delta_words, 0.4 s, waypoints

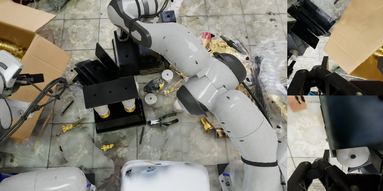R -118 990 712, -26 97 0, 2 1 -100, 77. L -396 739 347, -2 88 48, -100 2 -8, 88. Camera 1134, -2 93 36, 100 2 0

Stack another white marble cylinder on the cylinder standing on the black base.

R right 18 up 81 near 59 tipnear 1 cw 1
